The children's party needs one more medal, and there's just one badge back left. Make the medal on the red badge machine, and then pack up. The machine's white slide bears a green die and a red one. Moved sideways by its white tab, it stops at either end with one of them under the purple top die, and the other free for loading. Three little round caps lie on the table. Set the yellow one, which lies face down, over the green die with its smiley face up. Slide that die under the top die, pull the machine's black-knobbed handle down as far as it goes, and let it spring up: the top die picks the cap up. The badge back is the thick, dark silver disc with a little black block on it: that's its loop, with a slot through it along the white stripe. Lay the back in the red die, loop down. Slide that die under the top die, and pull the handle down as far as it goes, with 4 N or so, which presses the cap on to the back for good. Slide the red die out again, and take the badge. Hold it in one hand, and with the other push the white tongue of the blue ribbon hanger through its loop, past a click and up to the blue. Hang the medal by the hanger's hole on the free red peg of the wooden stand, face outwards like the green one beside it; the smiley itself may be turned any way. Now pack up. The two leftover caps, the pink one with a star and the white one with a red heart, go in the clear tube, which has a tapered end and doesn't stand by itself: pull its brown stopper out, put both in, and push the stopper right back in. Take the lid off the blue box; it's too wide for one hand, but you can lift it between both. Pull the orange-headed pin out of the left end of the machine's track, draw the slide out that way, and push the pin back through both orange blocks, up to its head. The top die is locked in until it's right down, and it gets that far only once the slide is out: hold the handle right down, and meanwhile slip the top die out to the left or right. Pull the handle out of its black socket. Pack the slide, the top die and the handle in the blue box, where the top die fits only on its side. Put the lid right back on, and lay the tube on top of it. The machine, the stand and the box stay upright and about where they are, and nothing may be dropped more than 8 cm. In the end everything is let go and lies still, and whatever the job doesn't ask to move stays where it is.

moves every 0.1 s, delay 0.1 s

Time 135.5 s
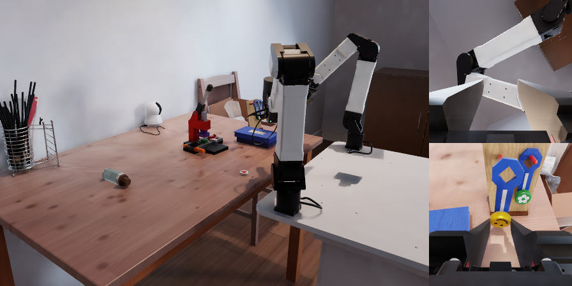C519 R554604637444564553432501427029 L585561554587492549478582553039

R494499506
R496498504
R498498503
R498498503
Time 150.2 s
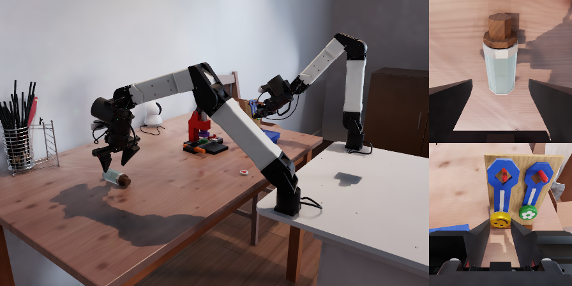C519 R546605642444563554431501427029 L422613514474594521438501421065

hold
R498500502
R497501504
R495501504
R495500504
R496499503
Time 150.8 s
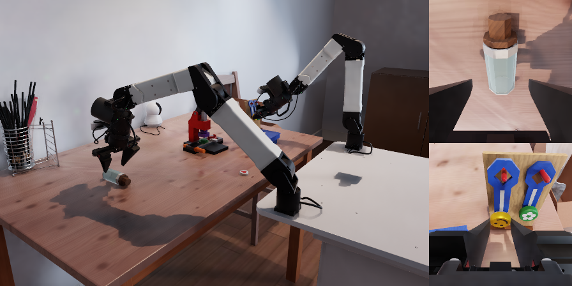C519 R545606643444563554431501427029 L422613514474594521438501421065

R498498502
hold
hold
hold
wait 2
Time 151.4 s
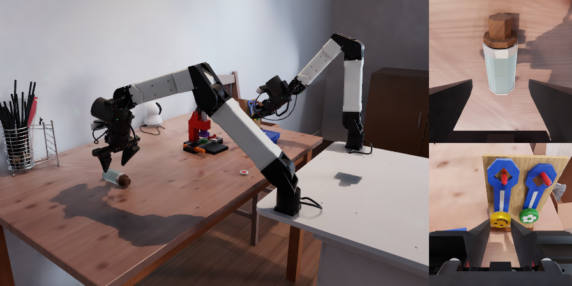C519 R545606644444563554431501427029 L422613514474594521438501421065

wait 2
R500502500
R500504500
R500503500501500500514
R501502500500500500510
R501501500500500500508
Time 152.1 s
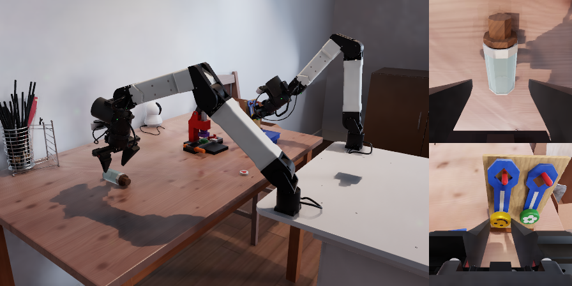C519 R544606644444562554431501427039 L422613514474594521438501421065

R501502499
R501502499
R501502499
hold
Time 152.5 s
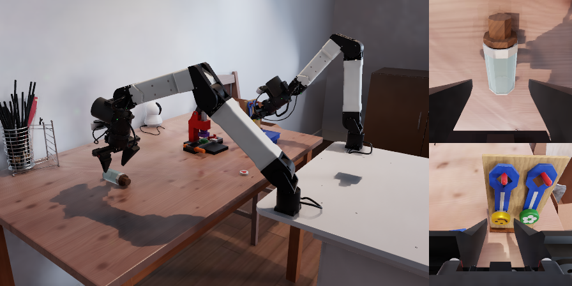C519 R545606644444563554431501427039 L422613514474594521438501421065

hold
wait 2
L500508499
L499513499
L499515500500501500500
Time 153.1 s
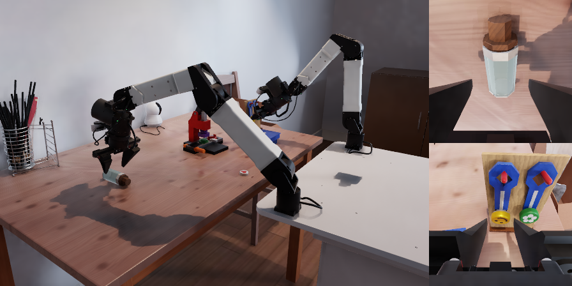C519 R545606644444563554431501427039 L422614514475594521439501421065

L499512500
L499507500
L499505501
L499506501
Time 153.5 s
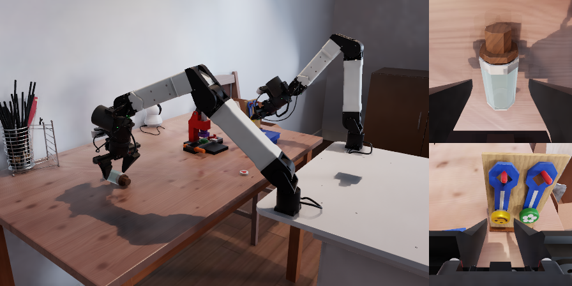C519 R545606644444563554431501427039 L422618514474594521439501421065

L500508501
L500509501
L500508501
L500505501
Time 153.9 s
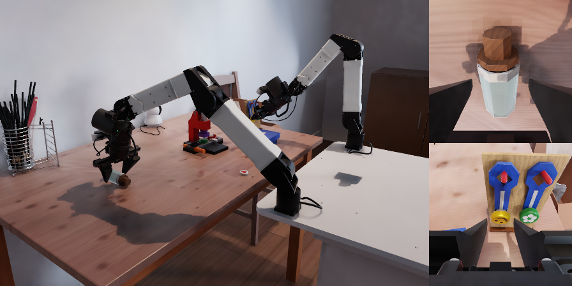C519 R545606644444563554431501427039 L422622514475594521439501421065

L499502501500501500460
L499500501500501500460
L500500501500501500460
L501500500500501500464
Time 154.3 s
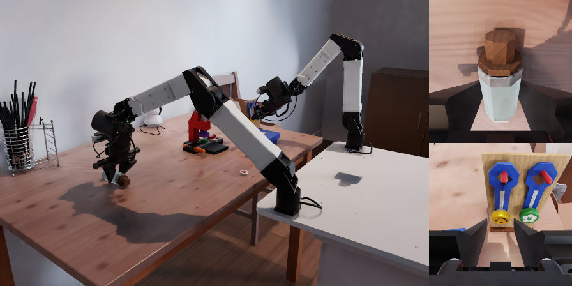C519 R545606644444563554431501427039 L422622514475594521438501421037

L501500500500501500464
L500499500500501500464
L500499500
hold
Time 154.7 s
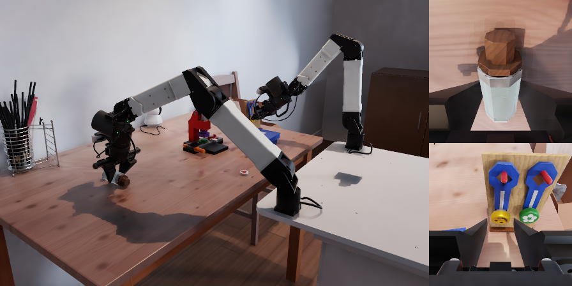C519 R545606644444563554431501427039 L422622514475594521438501422037

hold
hold
R504495496 L501488500
R508491492 L501476500
R511486487 L508467504502499498490
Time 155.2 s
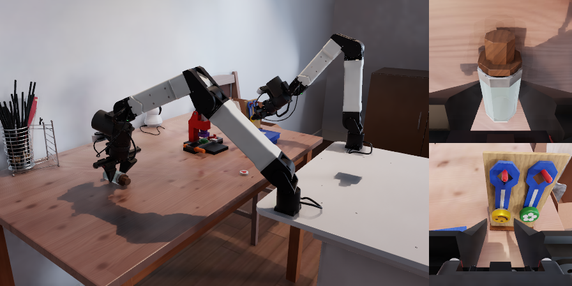C519 R546605642443562553432501427039 L423620514476595521438502422037

R514484484 L515463508504498496490
R515485483499501498500 L520466510505498494490
R512485478497500498500 L526473512506497491490
R509485471496499497500 L531478515507496489490
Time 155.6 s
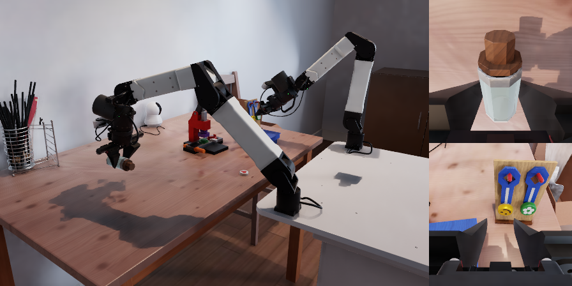C519 R549599636443563553433501426039 L427609515481595524439508421037

R508483467495499497500 L533479517507496488490
R506489480497500498500 L522485512505497493490
R506490481497500498500 L522488511505497492490
R505486475496500497500 L526489513505496490490
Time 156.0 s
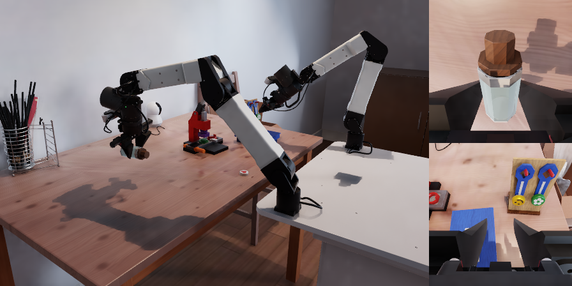C519 R551594625442567547435498424039 L438603520492595530444521420037

R504480468495499497500 L533488515505495488490
R506488480497500498500 L524491512504497492490
R506490480497500497500 L522493511504497491490
R503486475497500497500 L526495513503496489490
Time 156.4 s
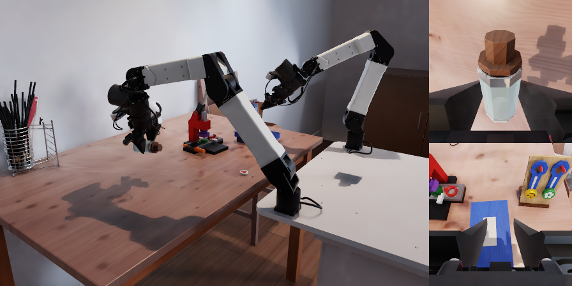C519 R551589615443570542438496422039 L447600525503594535451532419037

R502481468496499497500 L532494514503495487490
R504488481497500497500 L524494512503497492490
R503490481497500497500 L523496511503497491490
R501487475497500496500 L526498512502496489490
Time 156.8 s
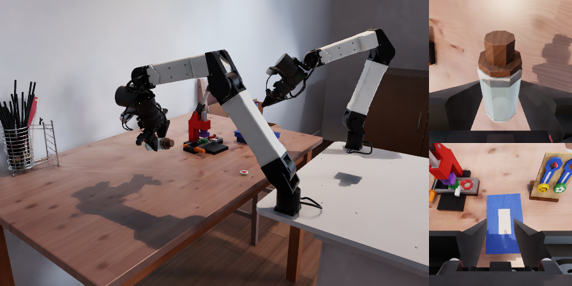C519 R550583604444574536441494420039 L457600529514591538460540418037

R499483468497499496500 L531499514502495487490
R502490481498500496500 L523497511502496491490
R500492482498500496500 L522498511502496491490
R497490475498499495500 L526500512501496489490
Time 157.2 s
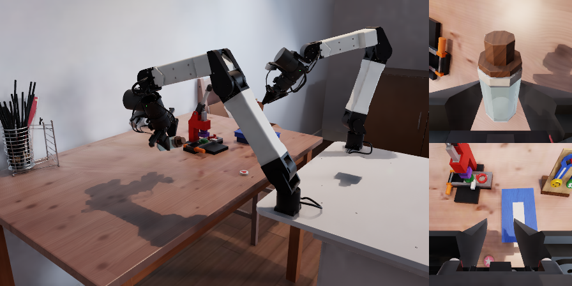C519 R549578594445577531443493418039 L466600532524589540469546417037

R494487468497498495500 L530502513501495487490
R499492482499500496500 L522499511501497491490
R497495482499500496500 L521499511500497491490
R492494475499500495500 L525501512499496489490
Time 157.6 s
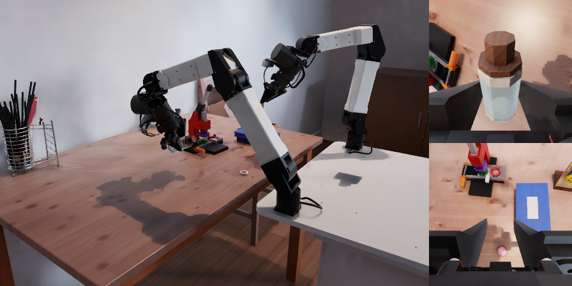C519 R546575583448581526446492416039 L474602536533585541479549416037

R489492469498499495500 L532503514499495487490
R496495482499500496500 L523500510500496491490
R494499483500499495500 L520500510500496491490
R489501476500498494500 L524501512499496489490
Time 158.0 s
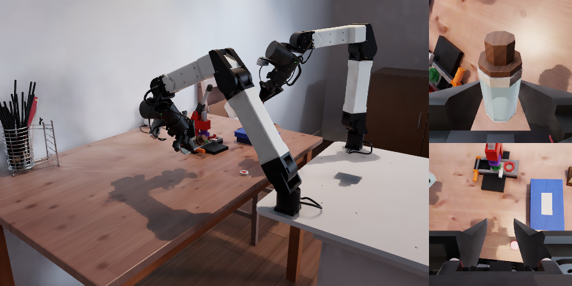C519 R541572572451584523448493415039 L484603541543580542490550414037

R485502469499497494500 L530503513498496486490
R493501481500499495500 L522501510499497490490
R492504483500500495500 L521502509498496490490
R487508479501499495500 L524503511497496489490
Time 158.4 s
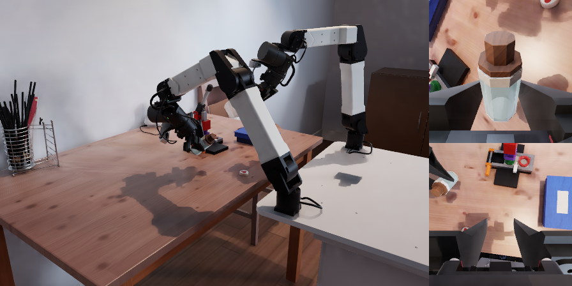C519 R536573563455587520450494413039 L492605544551575541499549413037

R484511472501498494500 L529504513496496487490
R492507483501499495500 L522502510497497490490
R491510486501499496500 L522501509496496489490
R487513485501499496500 L525501511496496488490
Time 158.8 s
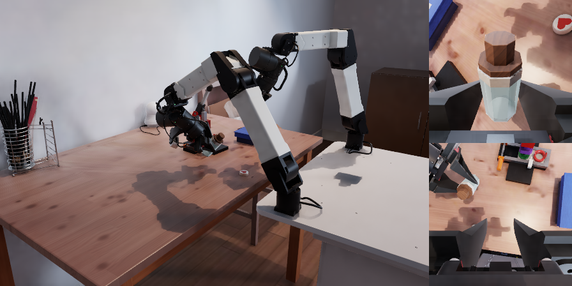C519 R529576553459589519453497412039 L501606548559570540509544411037

R487516482502499496500 L526501511495496488490
R493512489502499496500 L520500509497497491490
R496509498 L517499507497497492490
R497510504 L516499506497498492490
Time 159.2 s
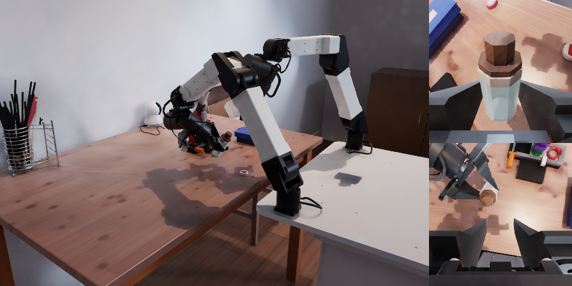C519 R525581547462590519455499411039 L509607551565565540517538409037

R497511504 L516499506497498492490
R496510505 L514498504497498493490
R497508504 L512498503497498494490
R497507504 L511499504498498495490
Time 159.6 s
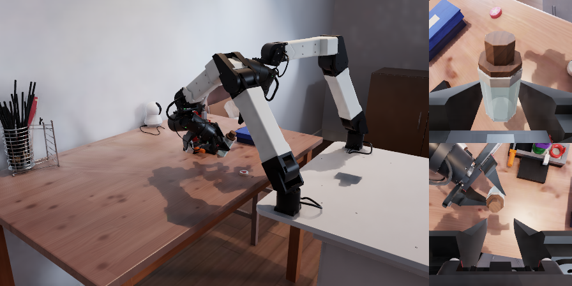C519 R524584548462591519454499411039 L513607553569562539521534408037

R498507504 L510499504498499495490
R498507504 L510498503498499495490
R498507504 L510498503498499495490
R499505504 L507497501498499496490
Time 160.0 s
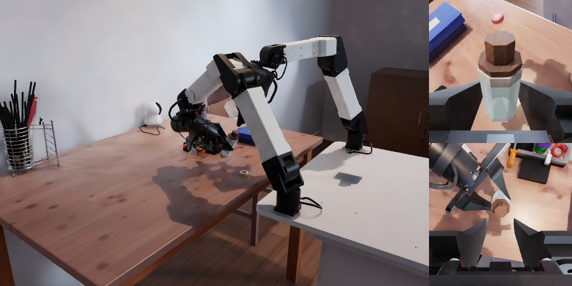C519 R522587548462590519454499411039 L516608554571559538523531408037

R500503504 L504498500499499497490
R500502504 L503498500
R500502504 L503498500
R501501503 L503498499
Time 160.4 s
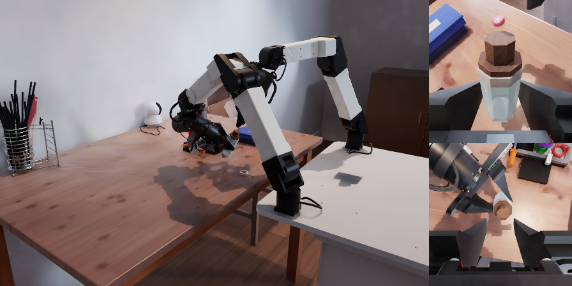C519 R522587548462591519454499411039 L516607555571559538524531408037

R501501502 L503499499
R501500502 L502499500
hold
hold
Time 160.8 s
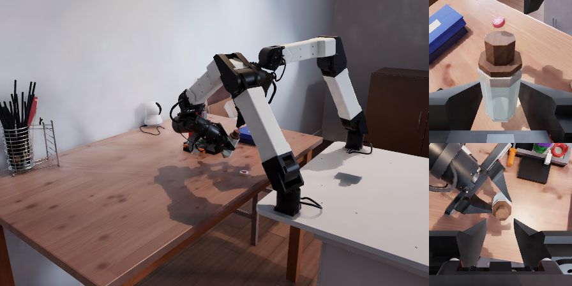C519 R522588549463591519454500411039 L517607555572558538525530408037

hold
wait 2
R497506501
R494511501
R494509500
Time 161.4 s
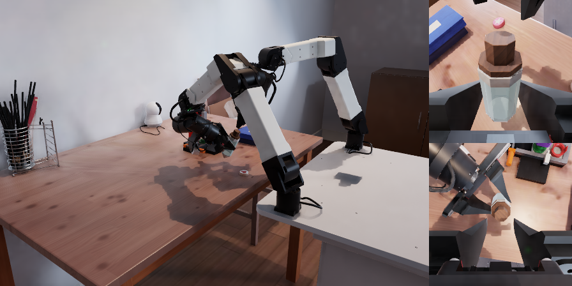C519 R522589549463591520454501411039 L517607555572558538525530408037

R495508500
R495506500
R495507500
R496506499
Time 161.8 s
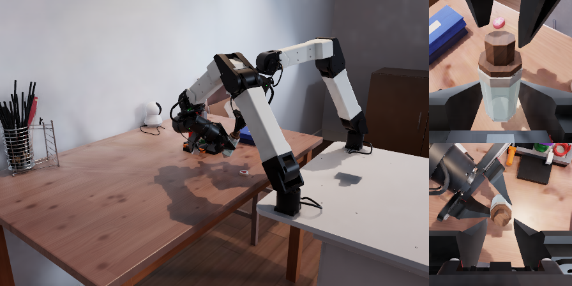C519 R521592550463591520454501411039 L517607555572558538525530408037

R496506499
R495506500
R495507500
R497505500499500500461
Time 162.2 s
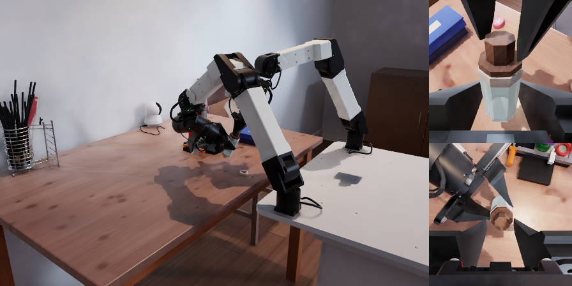C519 R520594550463591520454501411039 L517607555572558538525530408037

R498502499499500501461
R499501498499500501476
R499500497499500501479
R499499497499500500479
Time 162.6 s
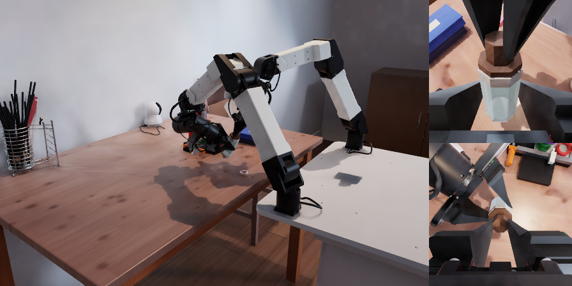C519 R519595551463591521454501411022 L517608555572558538525530408037

R499499497499500500479
R500500497
R499500498
R499500498
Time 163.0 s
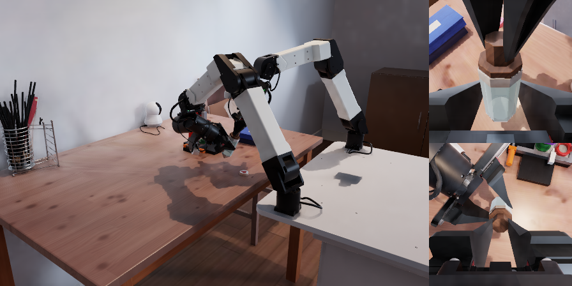C519 R519595551463591521454502411022 L517607555572558538525530408037

R499500497
R499500498
R499500498
R500500498
R500500498
hold
R501497498
R502493497
R503491497
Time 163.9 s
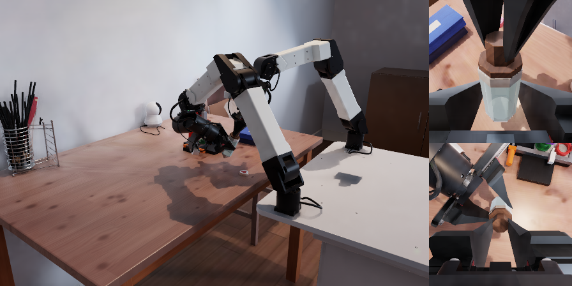C519 R519595551464591521453501412022 L517607554572558538525529408037

R504489497
R504487497 L499502500
R505486496 L498503500
R506484496 L498503500
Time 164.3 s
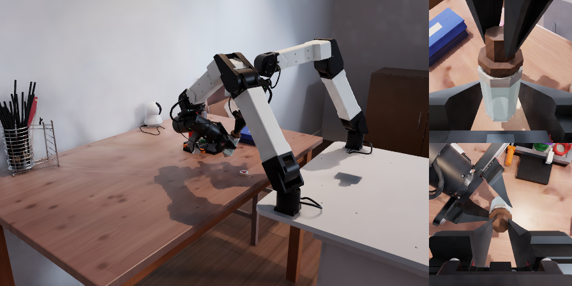C519 R520592550464591521453501412022 L517607555572558538525530408037

R507483497
R509484502
R510485504
R508490505
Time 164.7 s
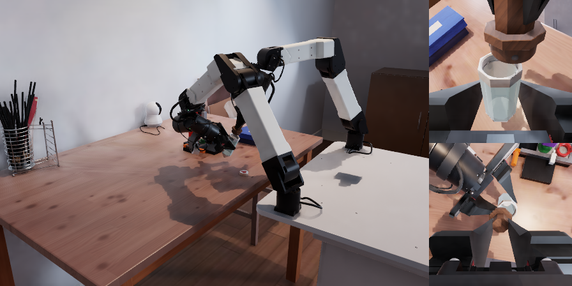C519 R521588547462591518454499411022 L517607555572558539525531408037

R506494506
R504497507
R504497507
R504497507
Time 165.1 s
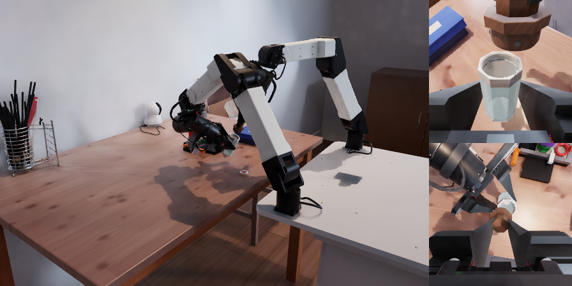C519 R522586546462591518454499411022 L517607555572558538525530408037

R503497507
R502497506
R501498505
R500498504
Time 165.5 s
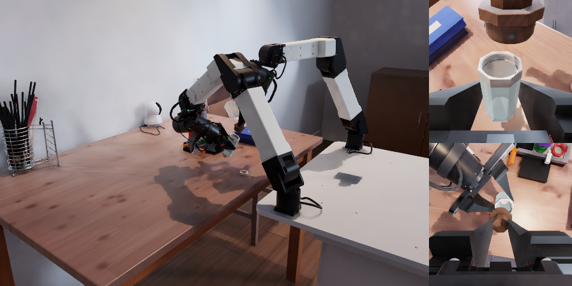C519 R523586547463591519454500411022 L517607555572558538525530408037

R500499502
hold
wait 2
R503504511499499497490
R506507521498499493490
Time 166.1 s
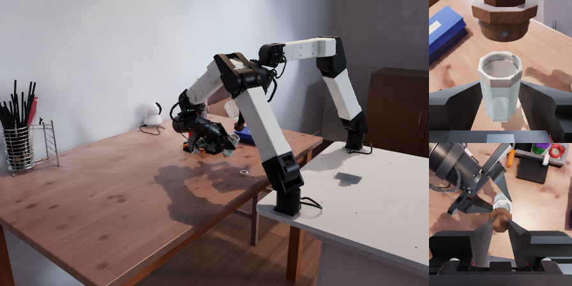C519 R523586549464591520454501411022 L517607555572558538525530408037

R507509529497499490490
R510511531496498488490
R512511532496498487490
R512512531495498488490
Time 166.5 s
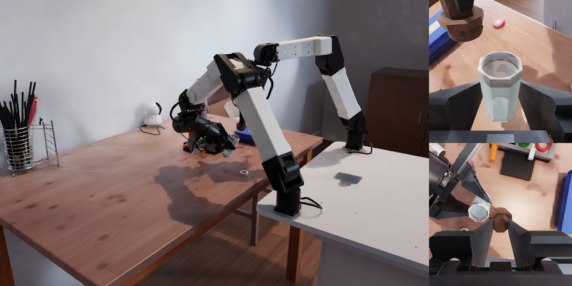C519 R526589563477596517453504412022 L517607555572558538525530408037

R513514530494498488490
R512515529493498489490
R510520527492498490490
R509524524492498492490
